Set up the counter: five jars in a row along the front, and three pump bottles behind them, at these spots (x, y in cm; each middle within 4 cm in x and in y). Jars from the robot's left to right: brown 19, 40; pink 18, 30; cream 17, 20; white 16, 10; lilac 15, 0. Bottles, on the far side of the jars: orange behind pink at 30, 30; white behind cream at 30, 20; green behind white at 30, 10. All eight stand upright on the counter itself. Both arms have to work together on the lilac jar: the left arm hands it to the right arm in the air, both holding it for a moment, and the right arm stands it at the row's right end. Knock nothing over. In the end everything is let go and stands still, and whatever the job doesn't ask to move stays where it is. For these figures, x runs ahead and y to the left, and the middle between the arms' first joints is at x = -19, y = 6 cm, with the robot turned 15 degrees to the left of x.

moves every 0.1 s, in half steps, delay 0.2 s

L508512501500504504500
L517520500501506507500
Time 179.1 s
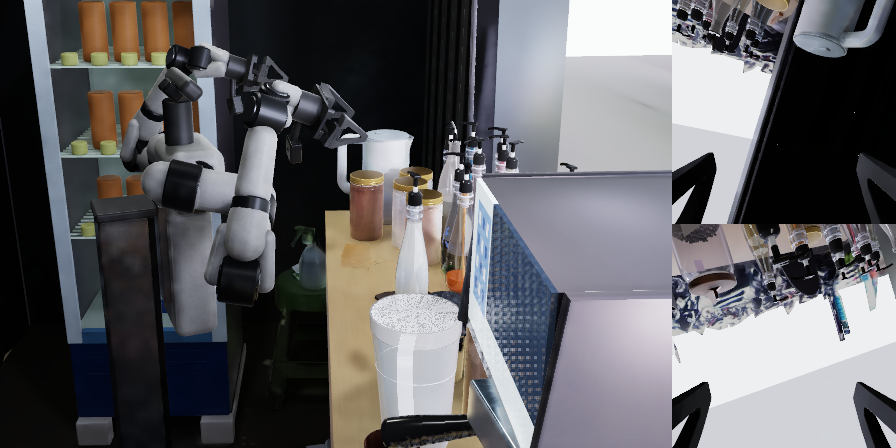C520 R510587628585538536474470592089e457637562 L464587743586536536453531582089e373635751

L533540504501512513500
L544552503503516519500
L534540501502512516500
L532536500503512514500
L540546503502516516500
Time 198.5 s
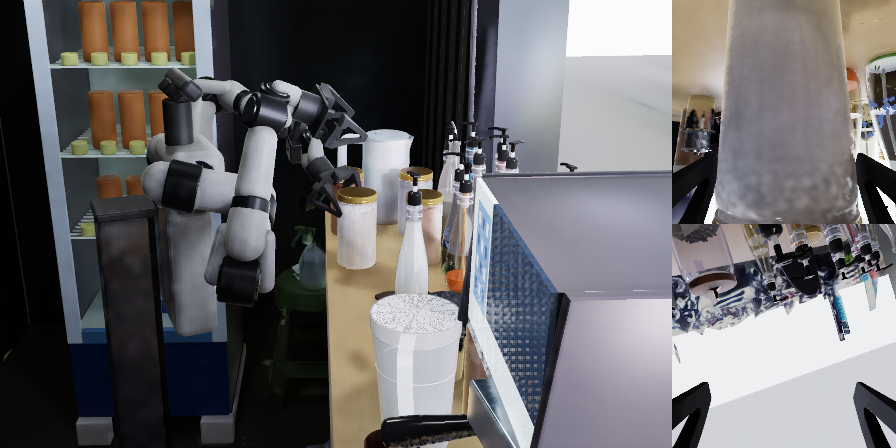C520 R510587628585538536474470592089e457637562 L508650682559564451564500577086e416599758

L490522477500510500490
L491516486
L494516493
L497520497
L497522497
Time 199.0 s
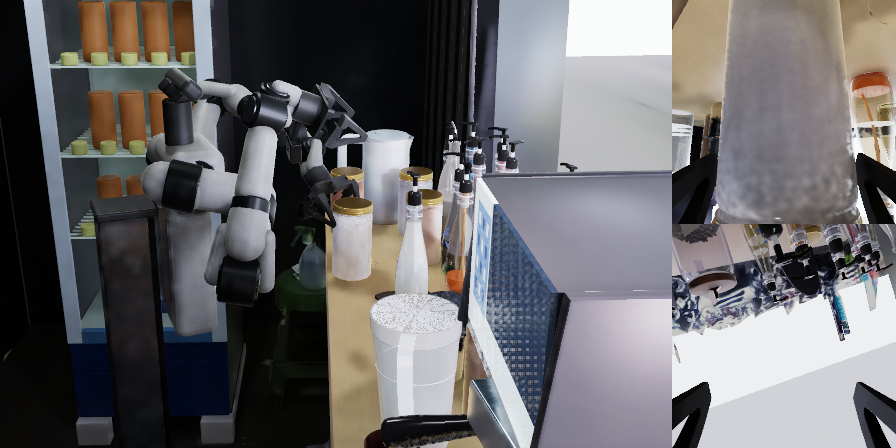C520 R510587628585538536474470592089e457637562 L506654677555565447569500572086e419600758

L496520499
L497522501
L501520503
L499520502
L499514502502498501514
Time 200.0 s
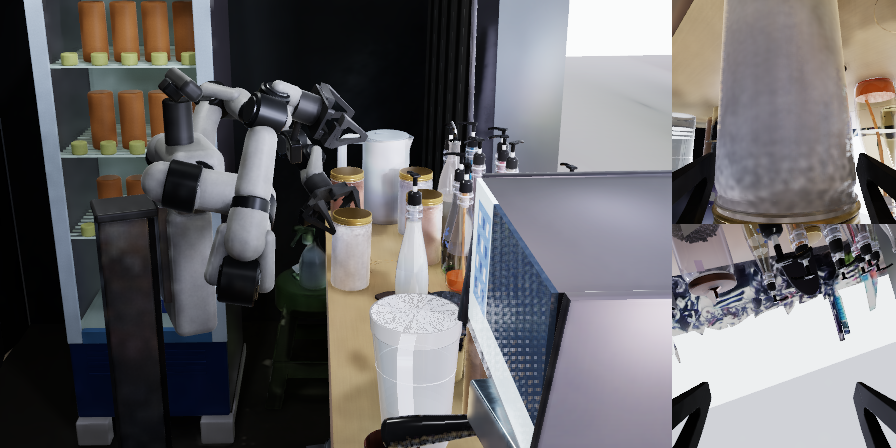C520 R510587628585538536474470592089e457637562 L506657676555564446570500572088e420601758

L497510503
L499506502
L501504503
hold
hold
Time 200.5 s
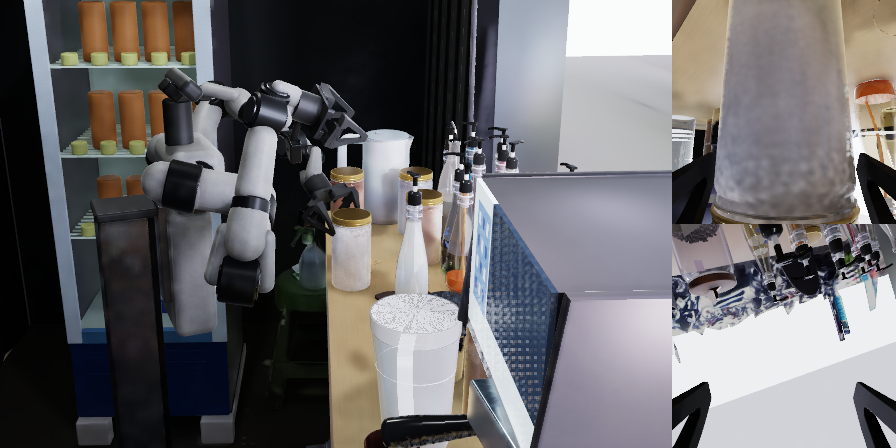C520 R510587628585538536474470592089e457637562 L506658676555564447569500572089e420601758

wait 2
L493492508
L484484513
L471468525
L464454531
L476442540497494501500
L490436541499488502500
L516438545501478503500
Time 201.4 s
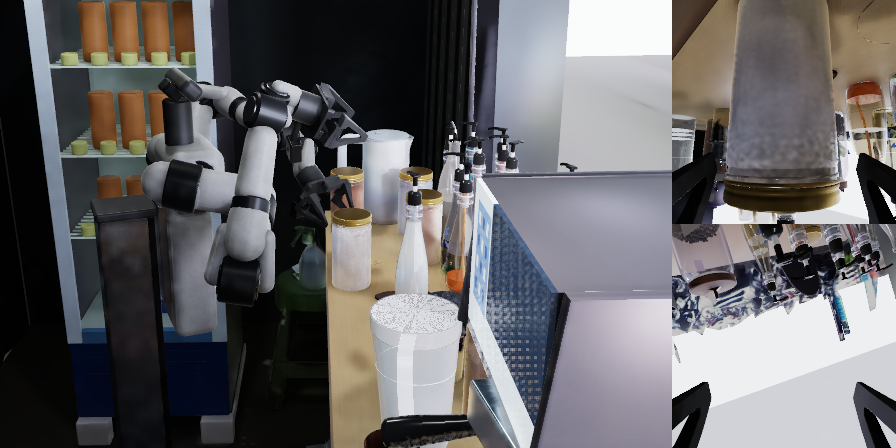C520 R510587628585538536474470592089e457637562 L501654682555566449568500574089e413602760

L536442549503470503500e499496497
L558456549505466504500e519492495
L560476539502466505500
L534500522501480507500
L538500519502480505500
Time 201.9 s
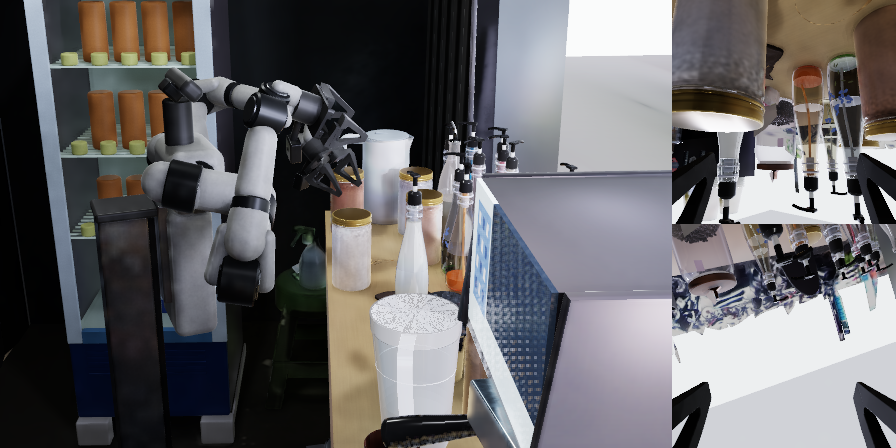C520 R510587628585538536474470592089e457637562 L509640694564568464548500588089e409600759

L555496529502472505500
L545496522503478503500
L546494519503480503500
L553500523501474507500
L549498522501478503500
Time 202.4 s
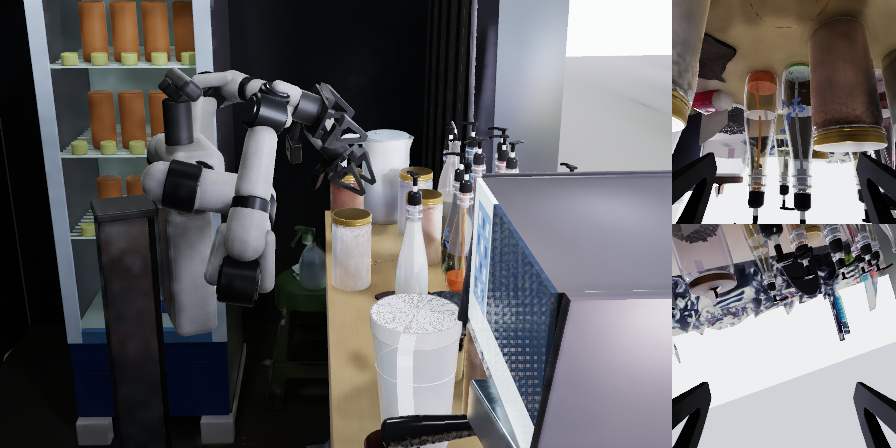C520 R510587628585538536474470592089e457637562 L519642701566573480529501596089e417595757

L538496513501482503500
L535498514500482504500
L537496515501484503500
L529496509500488500500
L519498507500492500500
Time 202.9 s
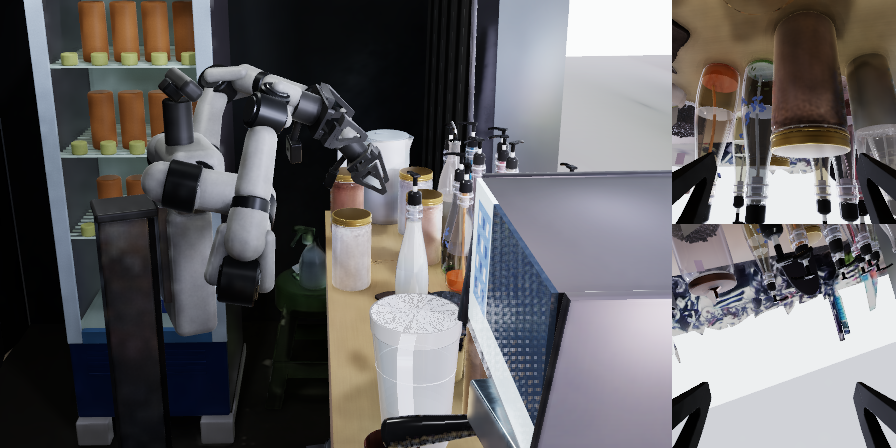C520 R510587628585538536474470592089e457637562 L530642707565576493511500599089e425590753

L517496507500492500500
L516496504497492501500
L517494505498492499500
L517494505500494500500
L517494507500494500500
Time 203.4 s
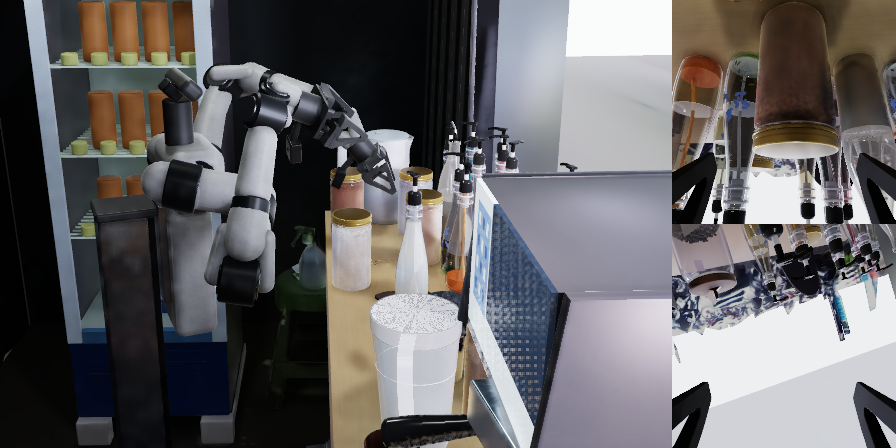C520 R510587628585538536474470592089e457637562 L534643709564577498503500600089e429588751

L515496506500494500500
L508496501
L504494500
L503494499
L503494499
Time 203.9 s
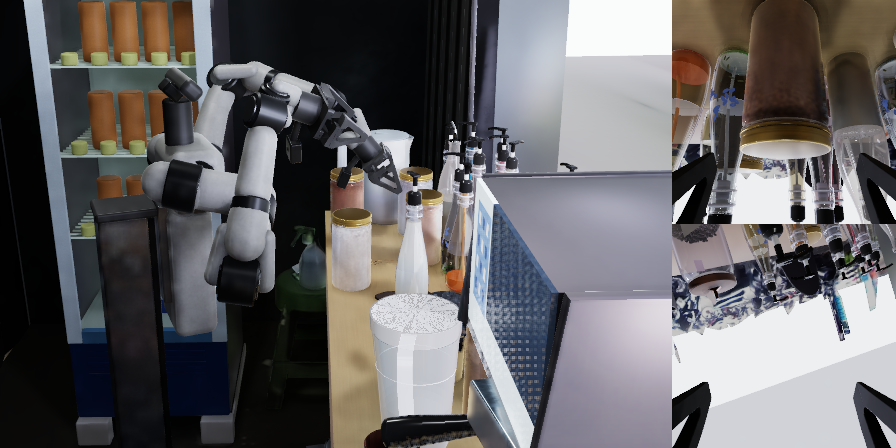C520 R510587628585538536474470592089e457637562 L536643710563577501498499600089e431587749

L503494499
L503494499
L503494499
L501494498
L501496498
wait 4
L509508499
L517518500
L529536497
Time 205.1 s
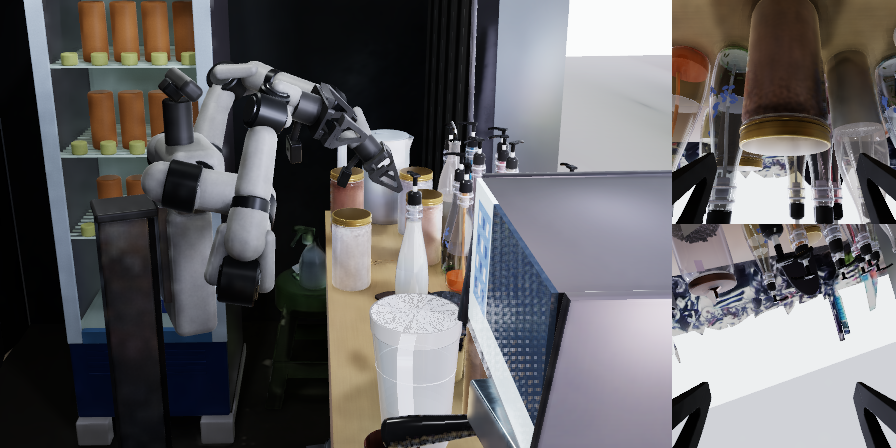C520 R510587628585538536474470592089e457637562 L537642710564577502498500600089e432588749

L535554499
L535558499
L534554496
L527540498
L519534497
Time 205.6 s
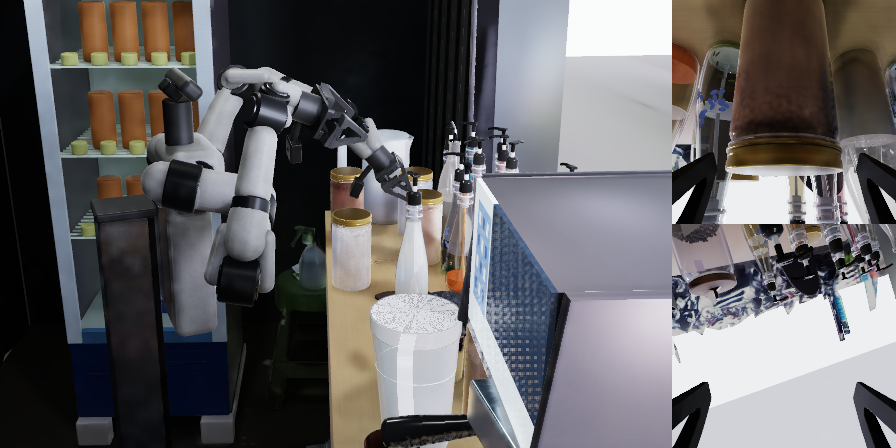C520 R510587628585538536474470592089e457637562 L545650710565576502497500600089e438590746

L514526497
L513522499
L507516499
L501510498
L500506500499502502471
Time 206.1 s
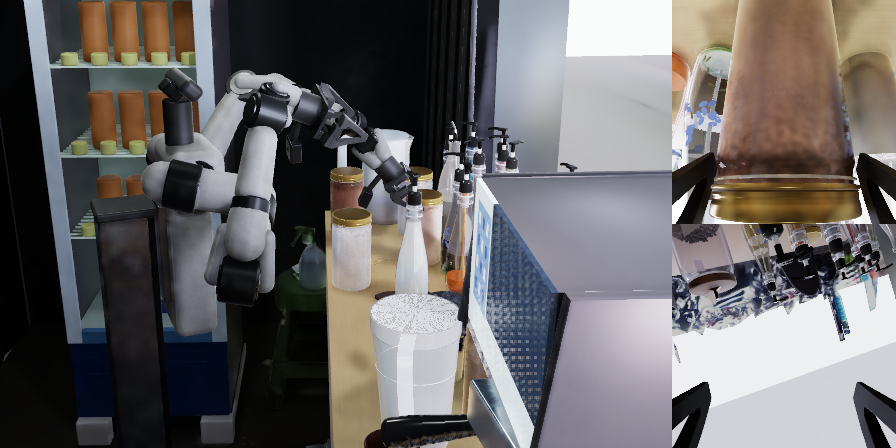C520 R510587628585538536474470592089e457637562 L550655710564576502498500600089e443592744

L500506500499502502471
L498506499499500502473
L499504497500500500473
L498506499500500500473
L498496499
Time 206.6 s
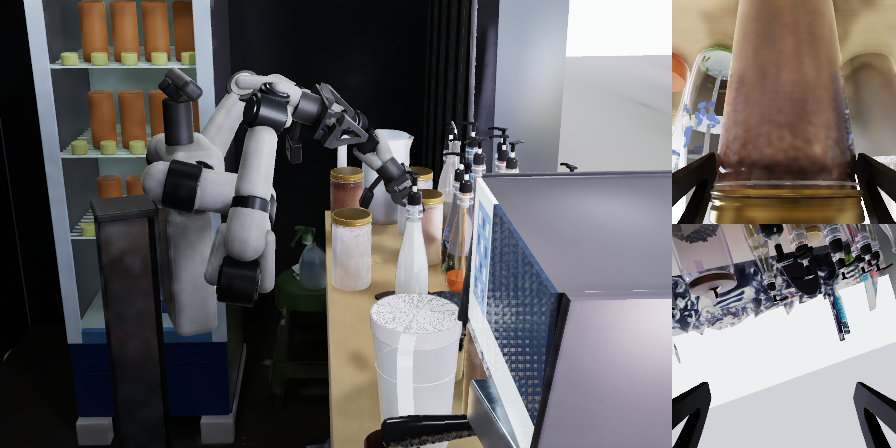C520 R510587628585538536474470592089e457637562 L550656710564577501498500600087e443592744

L498486499
L498472499
L498462499
L502464501
L507470503
L510474502
L508476501
L508476501
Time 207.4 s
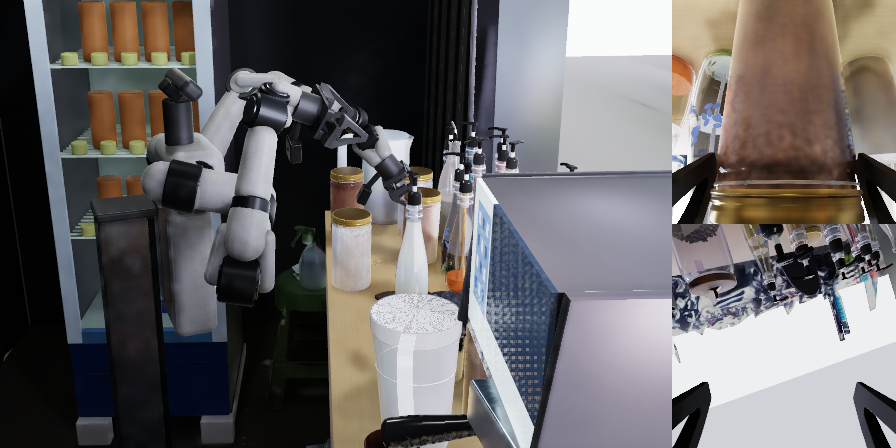C520 R510587628585538536474470592089e457637562 L548654710562579501499500600087e443591743

L508478501
L507480503
L506486502
L504494501
hold
hold
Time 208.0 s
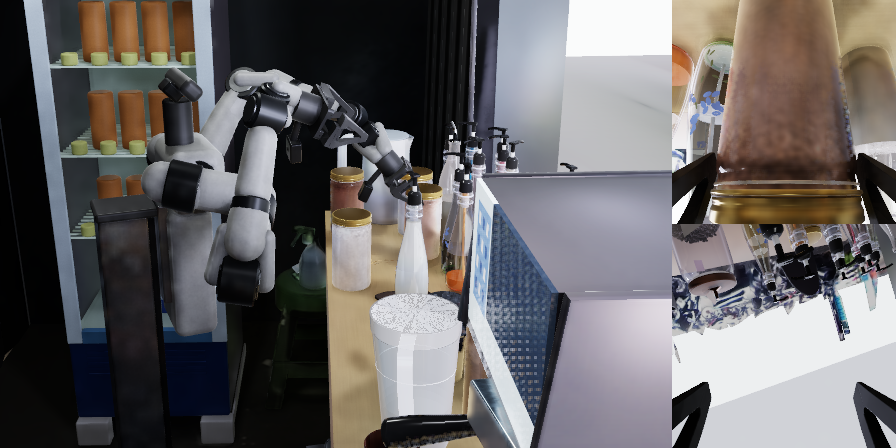C520 R510587628585538536474470592089e457637562 L549652710563577501498500600087e443590743

hold
hold
R505514504497500501483 L487494506500498500490
R512526509492498503483 L473488513500494500490
R520546514487496506491 L449486525500488500490
R524556516484496507500e477492489 L436490530500484500490
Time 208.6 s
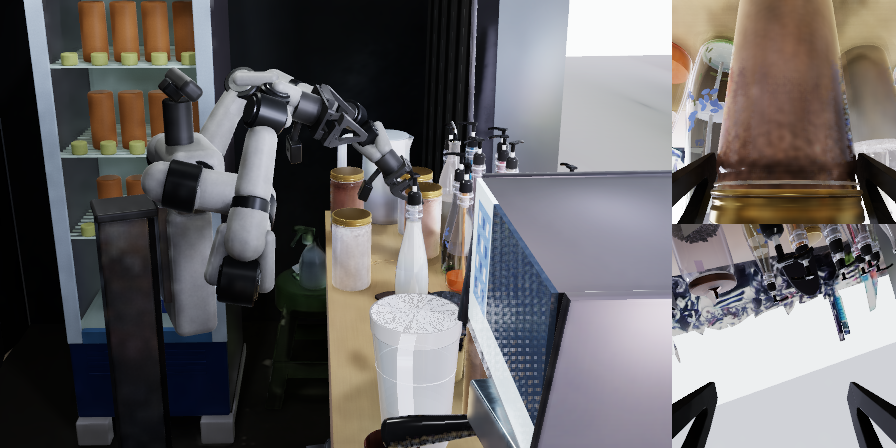C520 R511588628585539536474471592076e457637561 L548651711564577502497500600087e441590744

R518548514487496506500e473488487 L445494525499486502490
R517546511486496507500 L447498526499486502490
R520542508489498506500 L439498529500484500490
R519544512487496506500 L429500532498482499490
R511530511490496503500e488486493 L452502522498488499490
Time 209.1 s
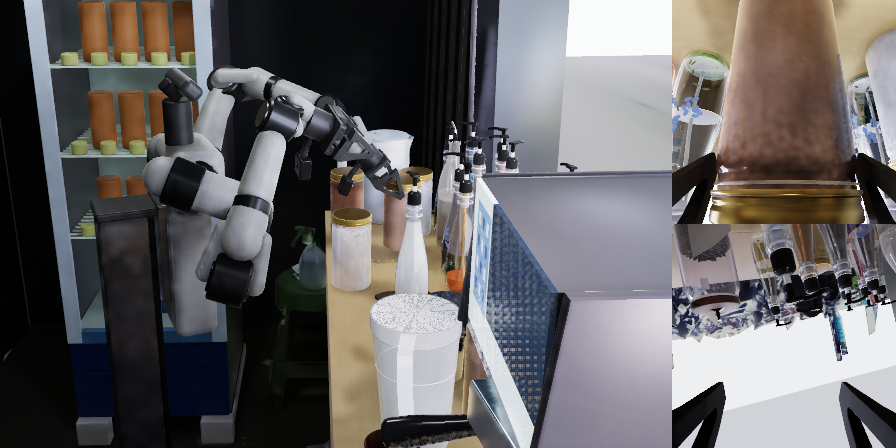C520 R515599631582546534473479594071e454636560 L535649717562577511484499599087e429591751

R509528510492496503500e488484493 L455500521500490500490
R513532510491498505500 L445498525500486500490
R518538509491498507500 L429502532500482500490
R510524508492496503500 L453502520498490499490
R510526508492496503500 L453502520498490499490
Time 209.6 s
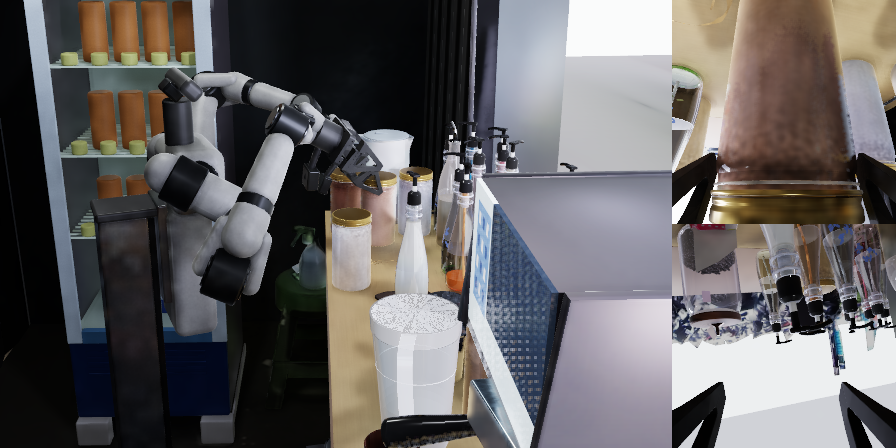C520 R519607633580551532472485595071e452634559 L521649724560577519471499596087e416596758

R511532511491496505500 L442502526500486500490
R511536511491496505500 L438506527500486500490e441562513
R511536511490496504500 L451514519500490500490e452560507
R513538512490496504500e499482497 L457528517499490502490
R512538513490494504500e499482497 L467548508500494506490
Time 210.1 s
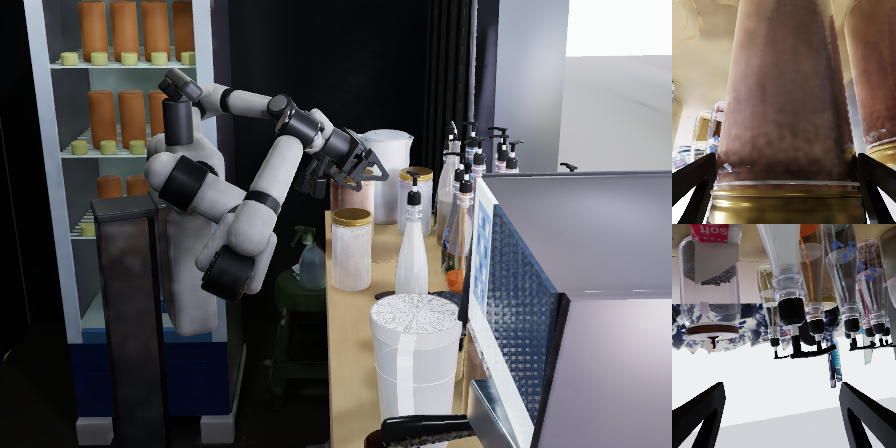C520 R522613635577555531470490595071e453633559 L509648730559576526460500591087e403605761

R513536510491496505500 L483544500
R515530506491498505500 L496534499
R512528509493496506500 L497534497
R510524508494496504500 L497526492499504502514
R511522504495496502500 L497518490
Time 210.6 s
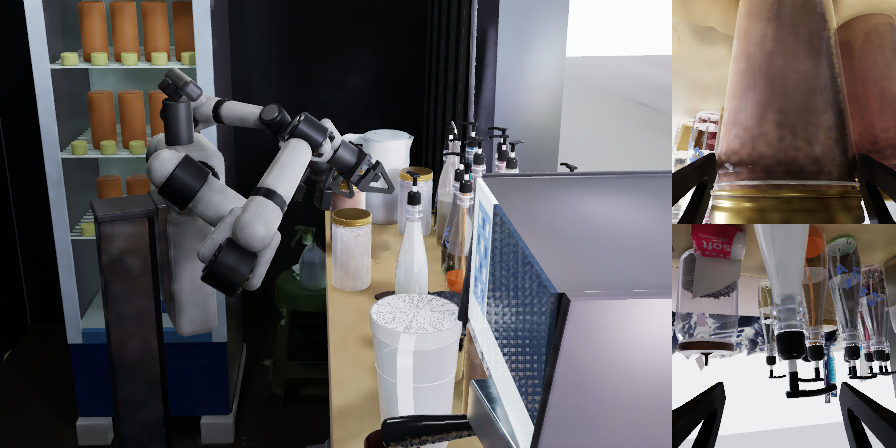C520 R524621638574560528467496594071e454630558 L504654733557577529455500589087e398612762

R509520506495496502500 L492502488
R507522505494498504500 L484494485
R505518504495498502500 L471480480
R507518503495498502500 L461476478
R503512503 L465478484
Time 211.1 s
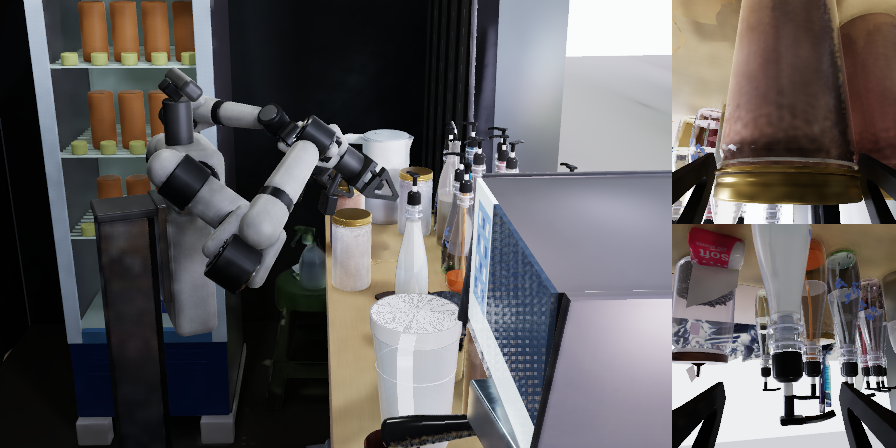C520 R526625639572563528465499594071e456629558 L503652732558576529455501589089e396613762

R501508503 L475482492501502503500
L492482510504500501500
L504482523506500502500
L513484538506498502500e509504499
L515490538506498502500e509506499
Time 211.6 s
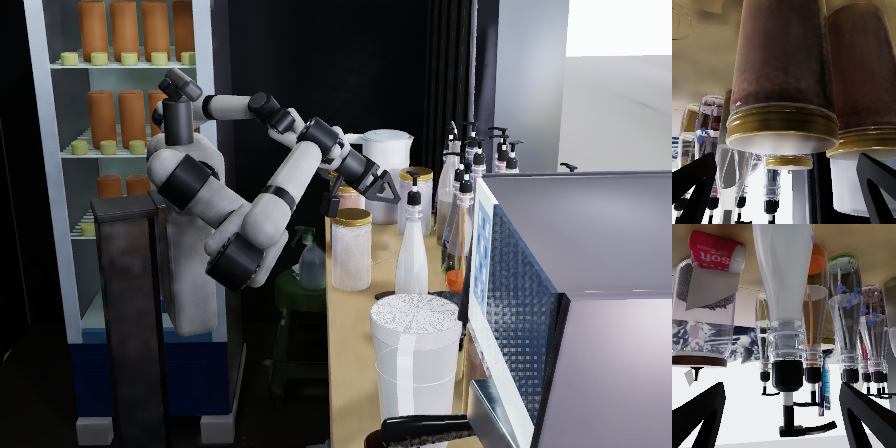C520 R527627640572564527464500593071e456628558 L499643732559575530454501589089e393613761

L510506528
L505514519503502508500
L504512510
L503512508503502503500
L502514505
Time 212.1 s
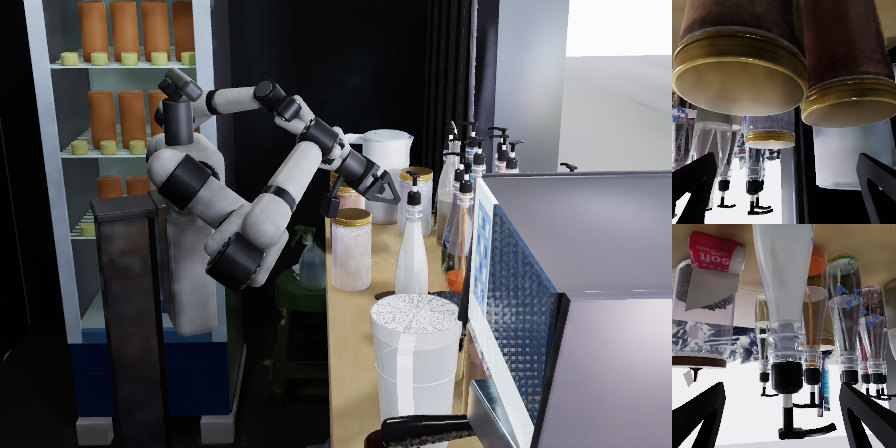C520 R527627640572564527464501593071e456628558 L503637741560572534451499587089e394613761

L503510508
L502510505
L503512503501504503500
L504512501
L504514501
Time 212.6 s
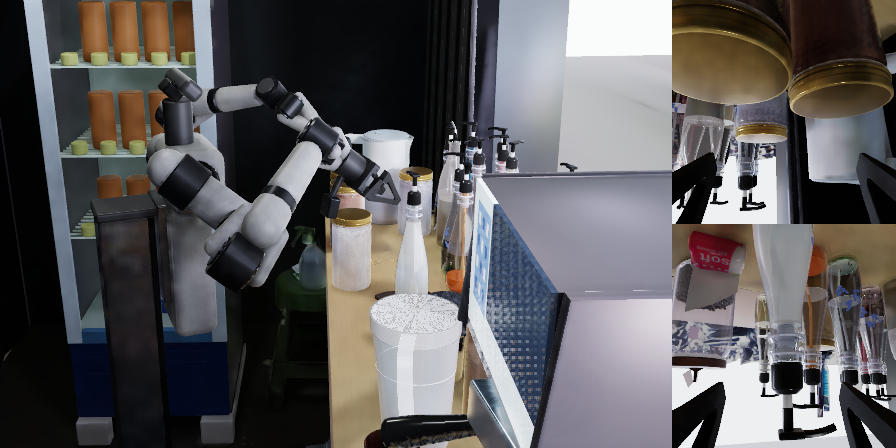C520 R527627640572564527464501593071e456628558 L504635744560571536450497587089e395612761

L503516499500502504500
L500518496
L499520493500504504500
L499518493500504504500
L497520492500504506500
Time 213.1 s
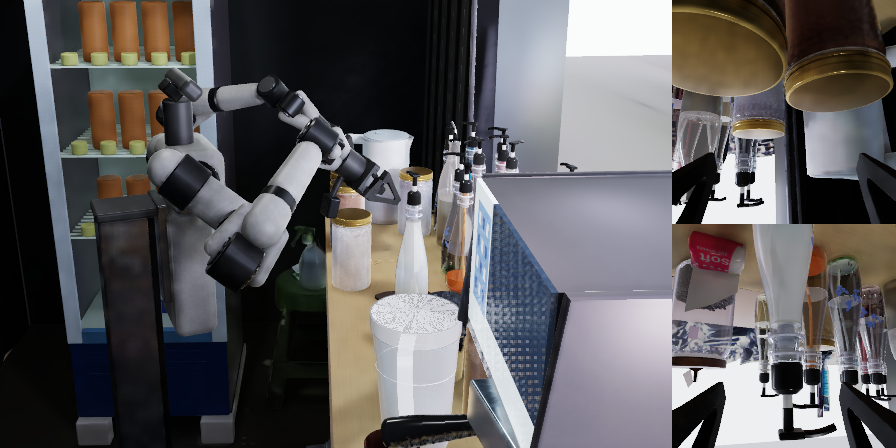C520 R527627640572564527464501593071e456628558 L505634746560571537450497587089e395612761

L497520492500504506500
L498516495
L498510495
L500506496
L500504496
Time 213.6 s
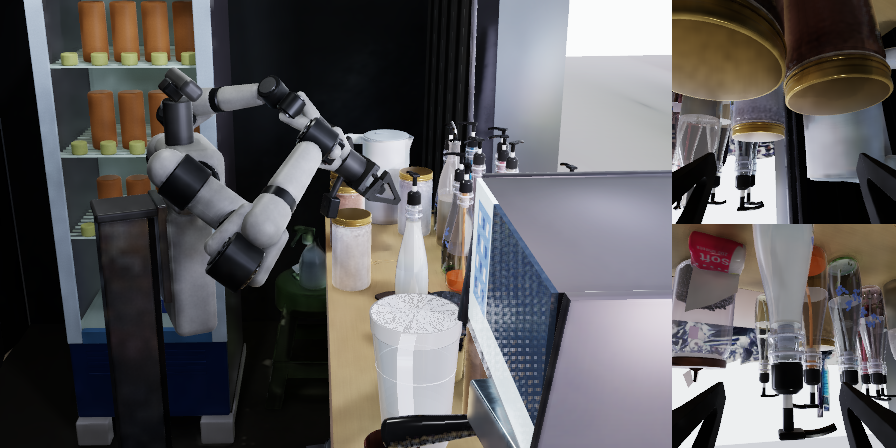C520 R527627640572564527464501593071e456628558 L505635746560571537451496587089e396612761

hold
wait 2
R509510506
R519522512
R531538519
R539540522
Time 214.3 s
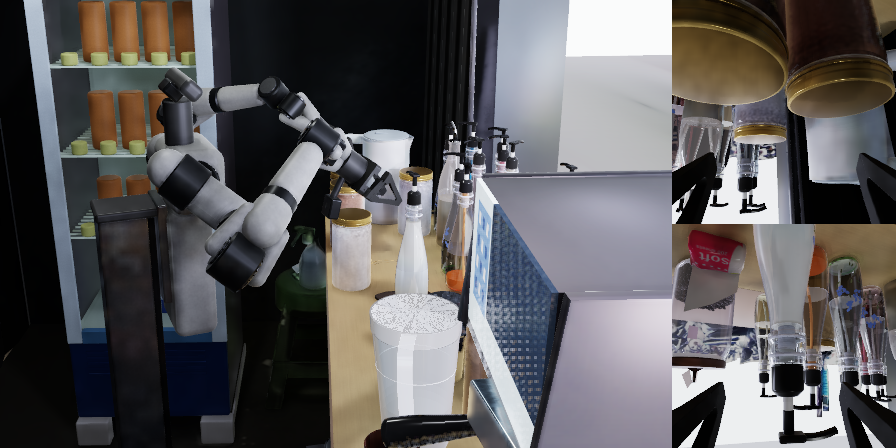C520 R528628640572564527464501593071e457628559 L505636745559572536451496587089e396612761

R523530518
R516522515500498500495
R521518513500500500495
R521522513500500500488
R517518511500500500492
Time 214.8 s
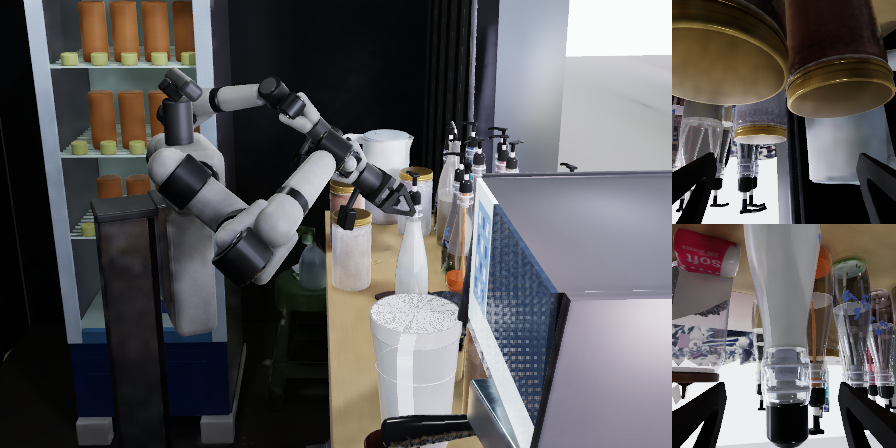C520 R536635643572564527464501593068e460626559 L505636745559572536451496587089e396612761

R511508504503502499460
R504502501502500501463
R501496503502500501476
R501496503500500500485
R499496502501500498485
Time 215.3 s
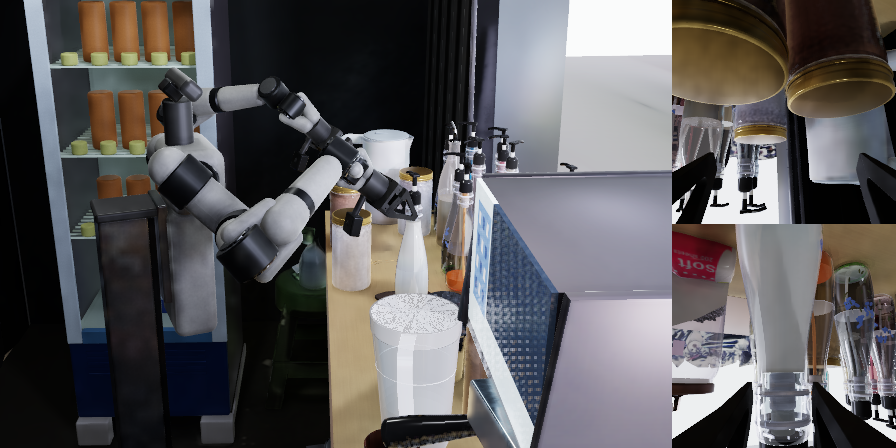C520 R538639645571565527464501593036e461625560 L505636745559572536451496587089e396612761

R500496500501500498485
R499488502
R499480502
R500468500
R500454500
R504458500
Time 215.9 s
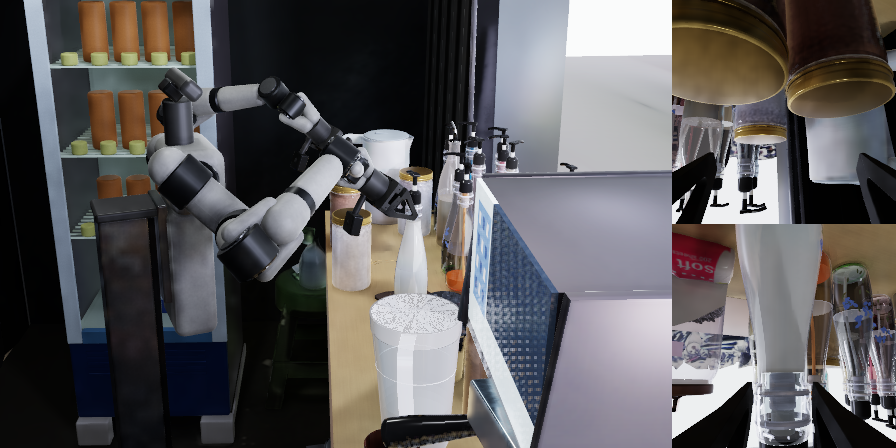C520 R538639645570566528463500593036e462625560 L505636745559572536451496587089e396612761

R510464497503504493490
R507474499502504494490
R507476499502502494490
R507476499502502494490
R507476499502502494490
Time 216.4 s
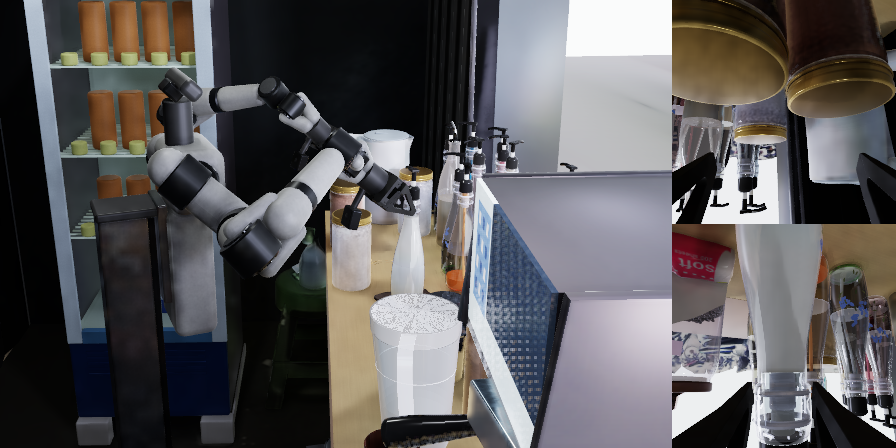C520 R537636645569567527463501593036e463623560 L505636745559572536451496587089e396612761

R504480500
R504488501
R502494501
R502496501
hold
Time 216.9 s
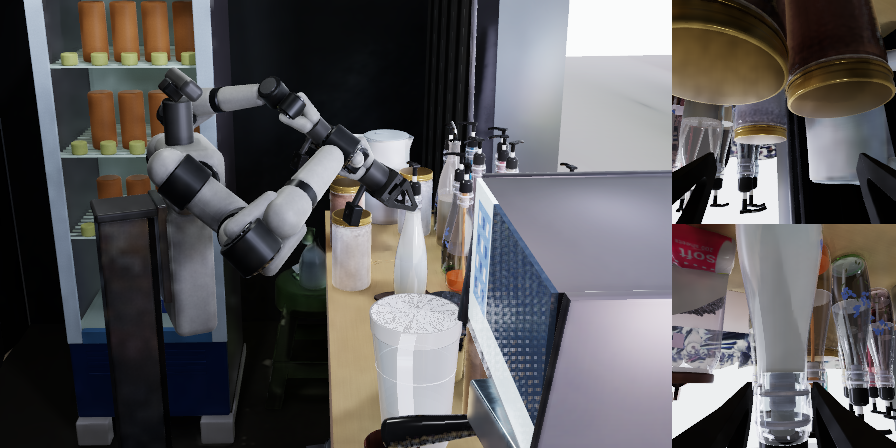C520 R538634645570566527463501593036e463622560 L505636745559572536451496587089e396612761

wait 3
R500496515
R503492531
R504494553
R506498567
R504504555
R504504555
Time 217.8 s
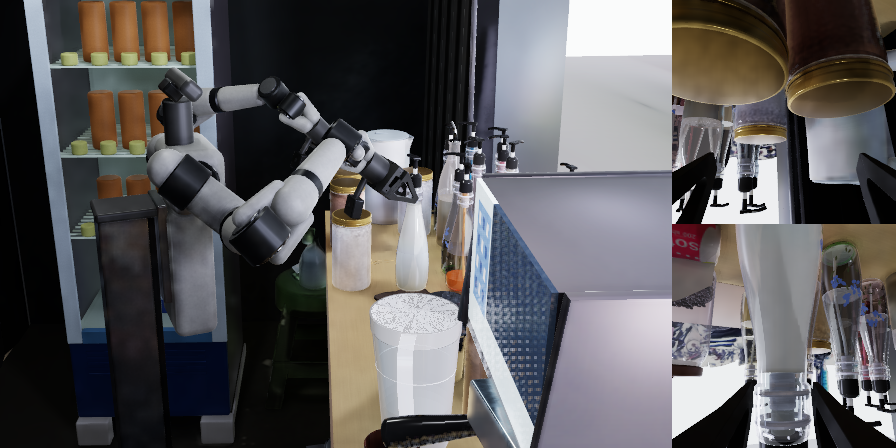C520 R539631653571564528464500593036e468617563 L505636745559572536451496587089e396612761

R508504561
R508504572
R503506546
R504510545
R510506556
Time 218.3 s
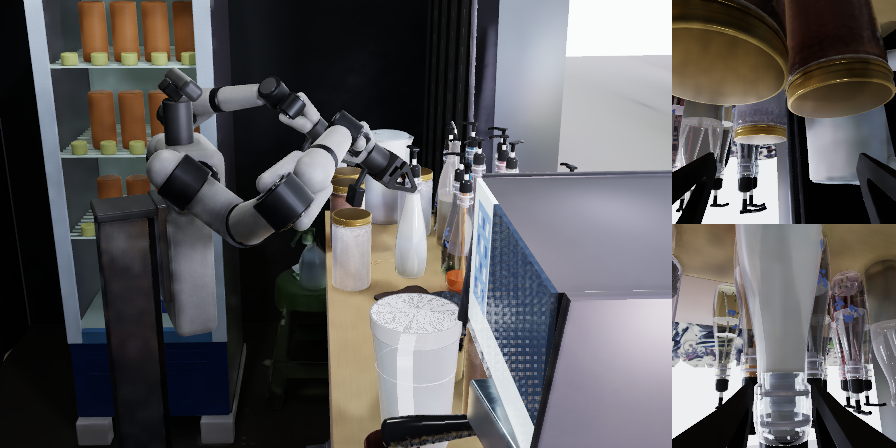C520 R540631669571565528463500593036e477605571 L505636745559572536451496587089e396612761

R509504575
R502508548
R506508545
R510504556
R512502574
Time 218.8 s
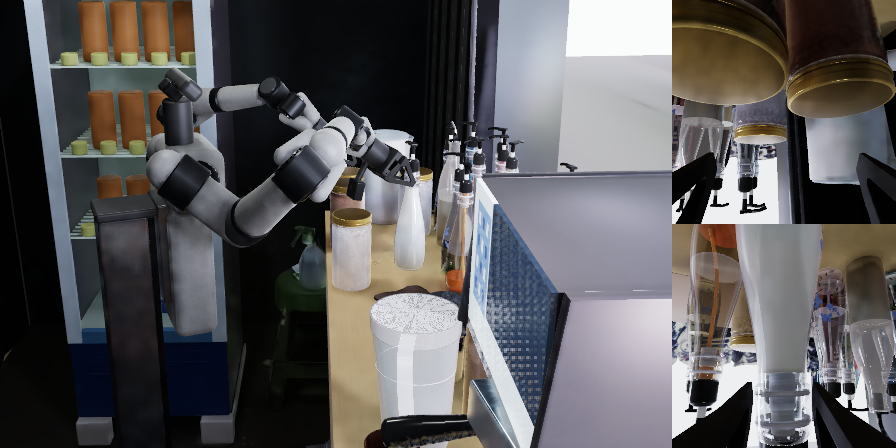C520 R541632682571565527463501593036e484597582 L505636745559572536451496587089e396612761

R502508548
R505508547
R510502556
R512502563
R502520555
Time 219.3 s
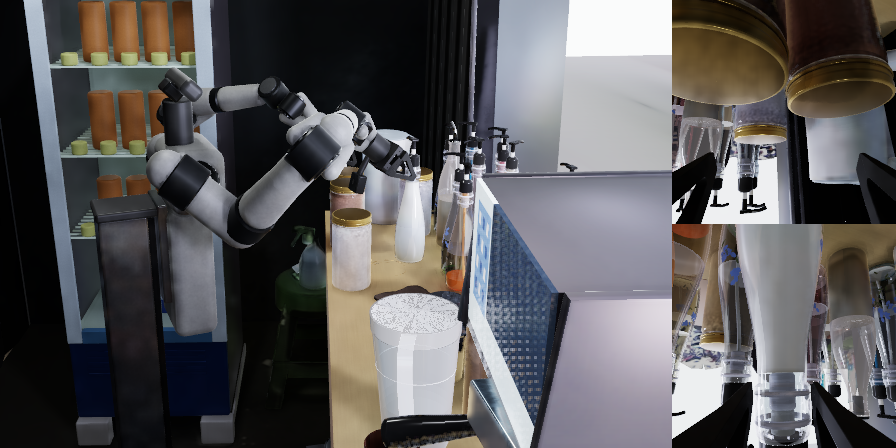C520 R543632696571565527464501593036e489591594 L505636745559572536451496587089e396612761

R504526545
R507534526
R505540509
R509538495
R507534494
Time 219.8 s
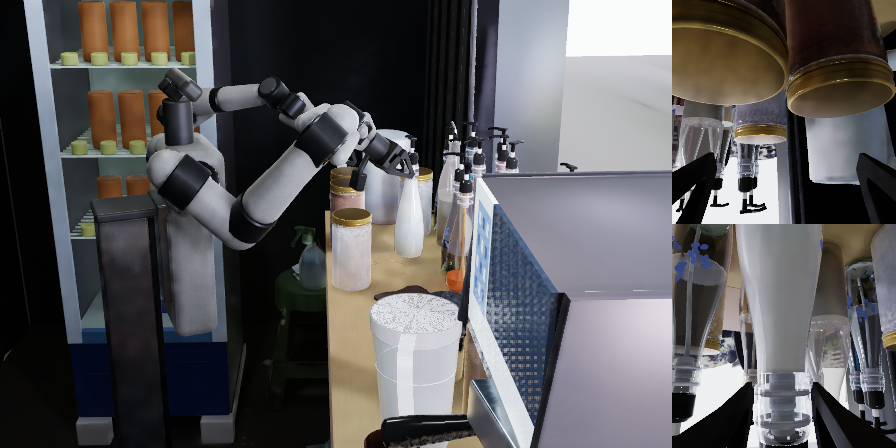C520 R543636707571565527463501593036e492588606 L505636745559572536451496587089e396612761

R503522497500500500537e500498500
R503512497500500500537e497494501
R500512496497498501528
R497526492496498505508
R496530490494500504500
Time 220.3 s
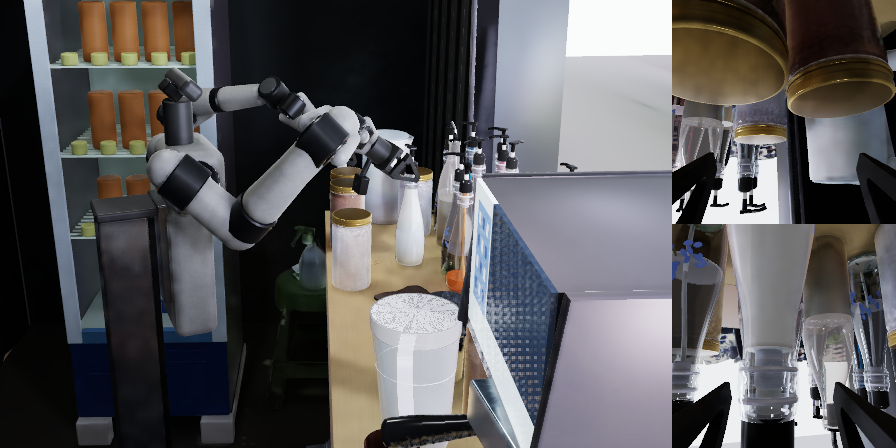C520 R545636708572563528464499593067e492589606 L505636745559572536451496587089e396612761

R496532490494500504500
R497526492
R488508491
R480490490
R464468483
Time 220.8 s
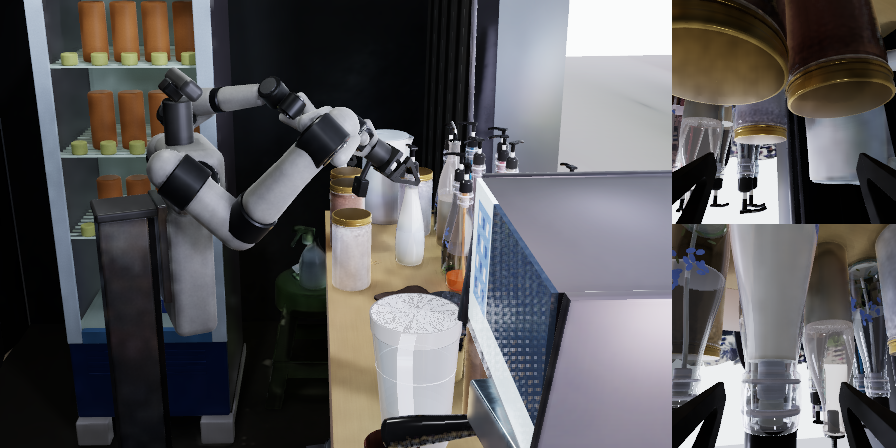C520 R544639707572564528464500593071e492589606 L505636745559572536451496587089e396612761

R450452480
R465462486
R469472486493490495500
R462476481487482495500
R450470480481474493519 L514504501500496500500
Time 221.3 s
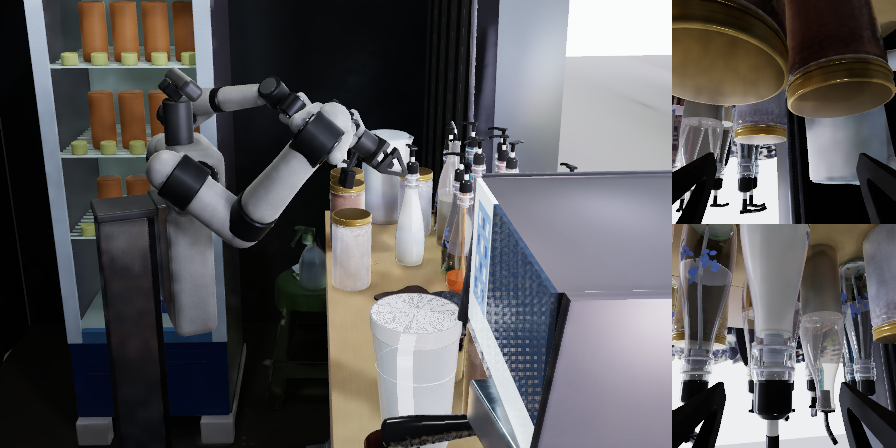C520 R536632704571564528463501593071e489587601 L505636745559572536451496587089e396611761

R449460482481472488519 L529506503498492499500
R446466485479468487511 L552508504497484501500
R443470486479468487500 L567508510497478501500
R445466487480468486500 L571512507497478501500
R444466489481468484500 L564512506499480502500
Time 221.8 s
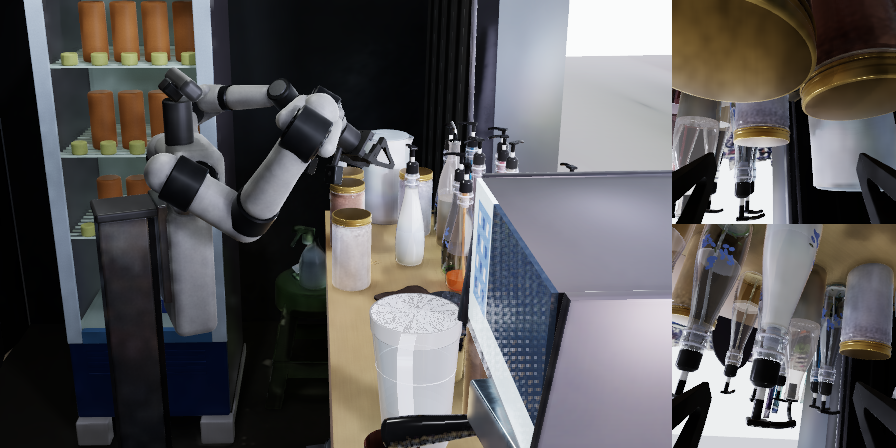C520 R524627699569565533443520580089e485583595 L512637745557573539446498584089e402607761

R446468489479468483500 L556510505497480503500e564450480
R444470489479468483500 L552508506497482503500e561450477
R444468489479468483500e487496490 L549498502499486502500
R444468489480468481500e488498491 L549490500499486497500
R446472489481468484500 L542500502498488499500
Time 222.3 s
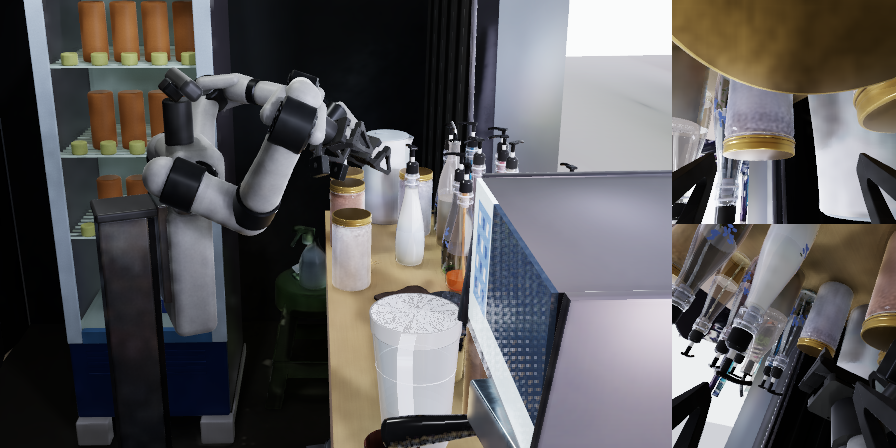C520 R510620696566563540427541555089e479578592 L526642746547575545433498574089e419597757

R451472489481470484500 L535508503498488499500
R445466491482468480500 L531510504498488499500
R448470490482470480500 L527512502498490499500
R469480492487482488500 L516506504498494499500
R474482494491486490500 L513506505498496499500e513486490
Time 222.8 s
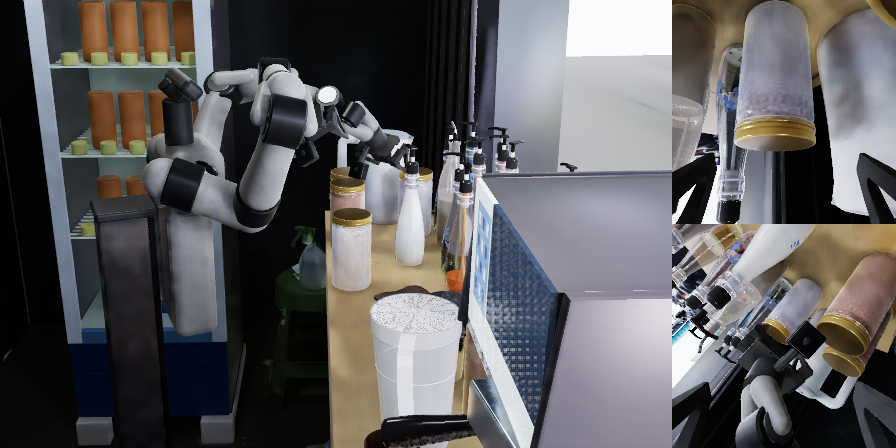C520 R496614693562562548423558525089e476576590 L536641746544575549427499568089e428593753

R472484495489484489500 L513504505498494499500e513486488
R467480496490482487500 L513502505
R480484496493488491500e479484494 L513492501
R484488498494490493500e477482493 L512496503501496496500
R486488497495492491500 L512498503
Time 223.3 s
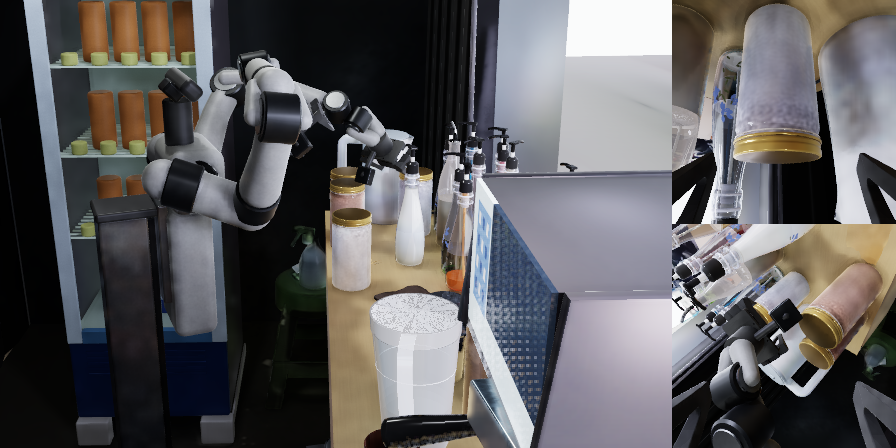C520 R488611692560562551425566508089e473574590 L538645747542576550424498566089e432592751

R486490497497492492500 L510500502
R486492497497492492500 L509498504
R491494496496494494500 L507498505
R496498499e483488493 L509502506499496497500
Re481486493 L512504507499494497500
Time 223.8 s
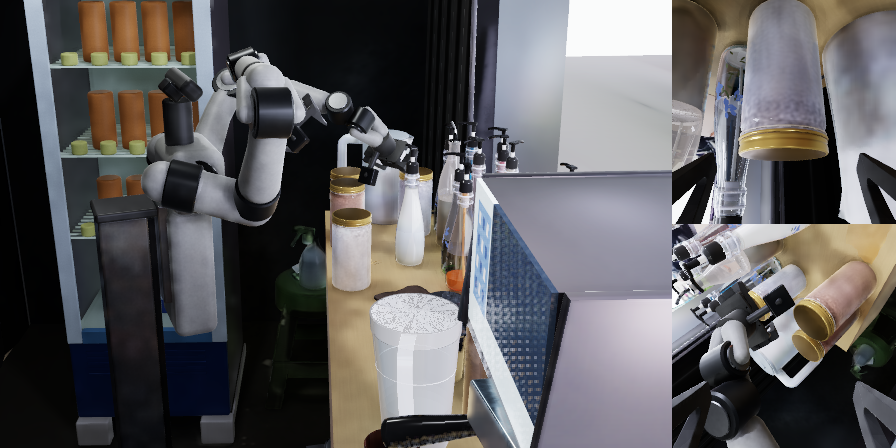C520 R485608691559561553428569501089e471572589 L540645747542575551424499565089e434591750

R500496500 L510504506
R500494500 L505502504
L503498503
L502498505
L502498505
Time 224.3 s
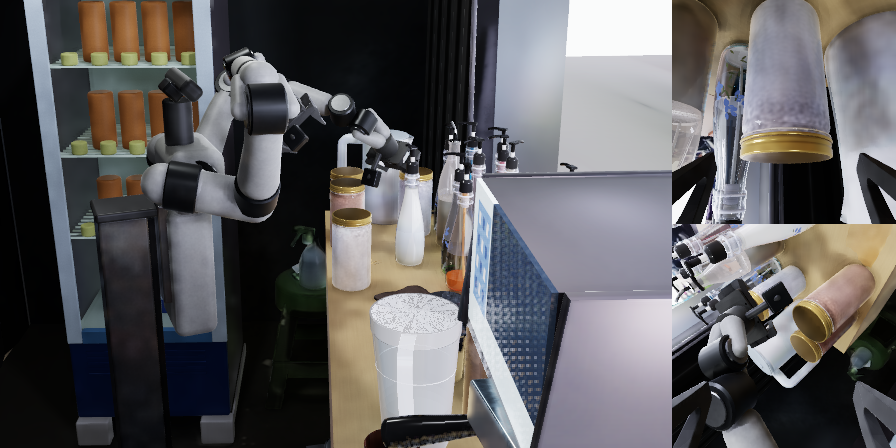C520 R485608691560561552429570499089e469571588 L541645747542575552423499564089e435592749

L502498505
L503498503
hold
hold
hold
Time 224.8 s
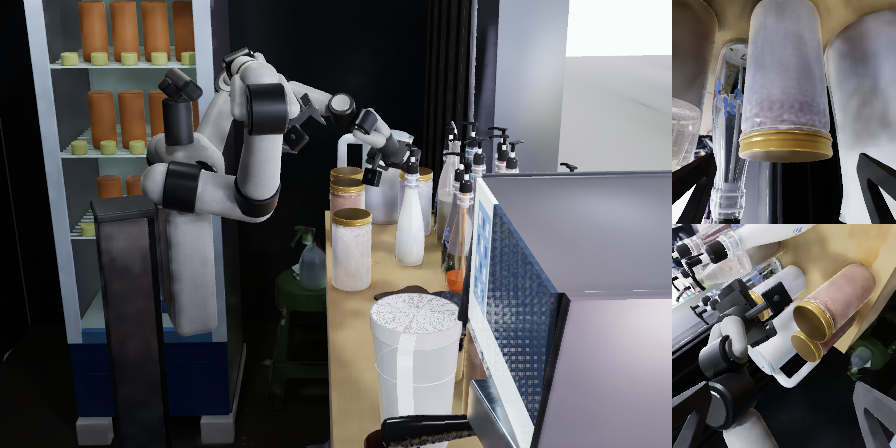C520 R485608691560561552429571499089e468571588 L542645747542575552422500563089e435592749

hold
L506510507
L510518513
L516536524
L521546528
L523548529
L522546526
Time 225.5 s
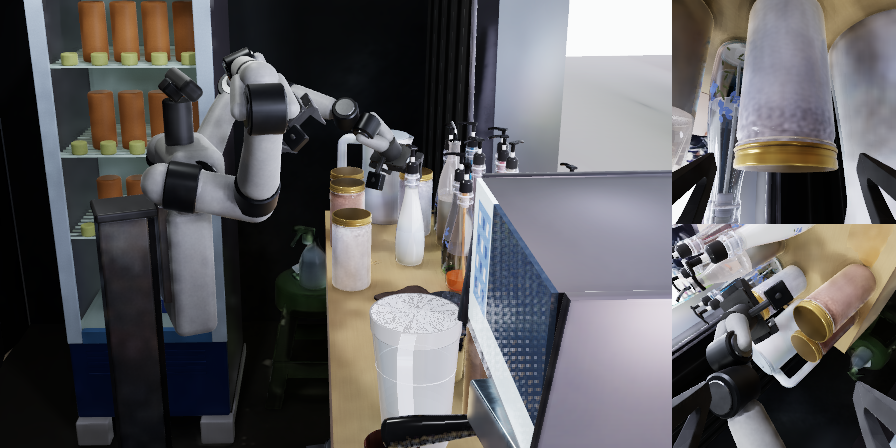C520 R485608691560561553429571499089e468571588 L544649751542575552422501562089e437594749

L519534518
L514526514e517502490
L510520508e514496491
L507516509
L505504504
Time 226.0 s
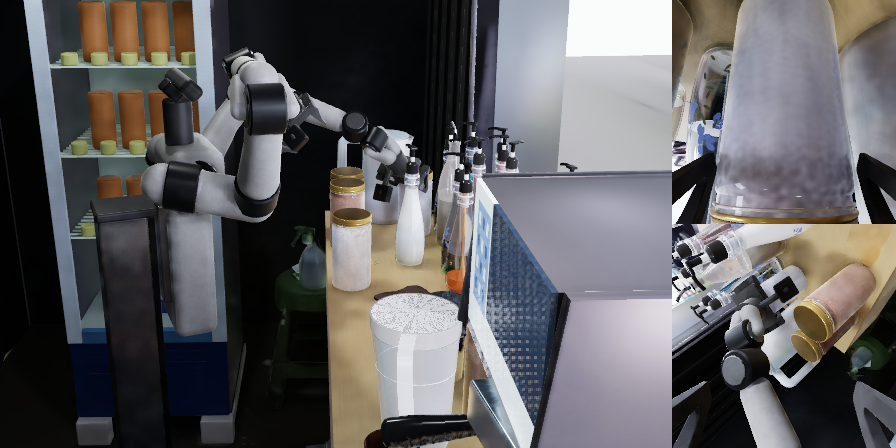C520 R485608691560561553429571499089e468571588 L549659757542575552422500563089e442598747

hold
L501498498502500501471
L501498498502500501471
L501500498500500500473
L498500499500500500473
